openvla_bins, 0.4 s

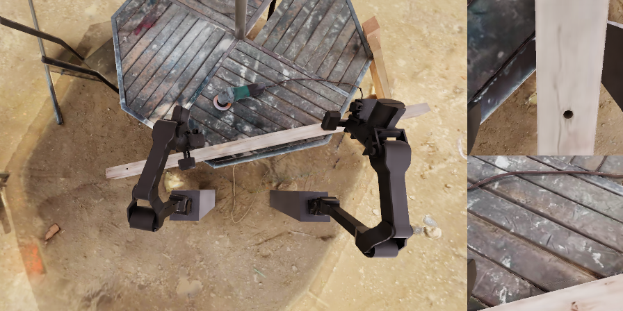R 391 -152 632, 1 -60 80, 100 3 1, 86. L -195 -22 752, 0 21 98, 22 95 -21, 86. Camera 866, -1 -19 -98

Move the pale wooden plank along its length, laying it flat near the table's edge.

164 108 153 88 103 196 255 128 128 128 128 128 128 255
